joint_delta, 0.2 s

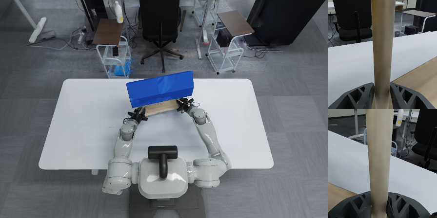R joints -74 -60 70 -90 25 22 19, 580 -121 105, 77 53 -35, 58 -81 5, 15. L joints 96 -71 -82 -111 -13 30 -9, 509 142 104, 88 -33 -34, -36 -93 -1, 15. Camera -147 -1 1336, 47 -1 -88, -1 -100 0

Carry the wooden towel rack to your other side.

R487513514497506494504485 L491488518503509504510485
